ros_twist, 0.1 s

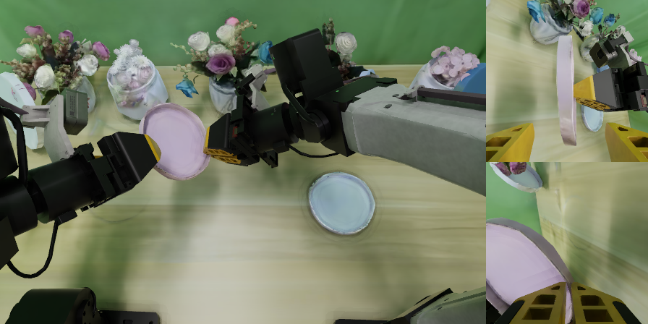R 258 59 129, -1 86 -52, -2 -52 -86, 2. L 205 142 189, 65 -57 -50, -4 -69 73, 54. Camera -5 -4 575, 47 3 -88, 3 -100 -1

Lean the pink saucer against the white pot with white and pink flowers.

right_twist: {linear: {x: 0.000, y: 0.000, z: 0.000}, angular: {x: 0.00, y: 0.00, z: 0.00}}
right_gripper: {position: 0.000}
left_twist: {linear: {x: 0.019, y: -0.034, z: -0.027}, angular: {x: -0.04, y: 0.06, z: -0.03}}
left_gripper: {position: 0.054}
